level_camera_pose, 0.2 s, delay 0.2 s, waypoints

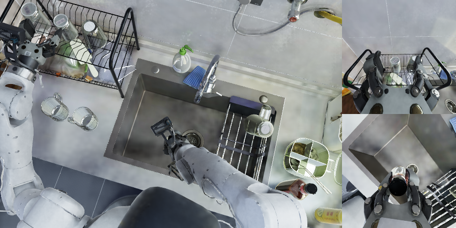R -1 1085 206, -31 82 48, 83 -1 55, 32. L -368 768 481, 29 2 96, 96 1 -29, 81. Camera 1173, 0 96 27, 100 0 0
R500771301469582548583499555032 L408692370529502596596501471081

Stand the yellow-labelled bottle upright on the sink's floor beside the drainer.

R499781301469582548583500555000 L408692370529502596596501471082
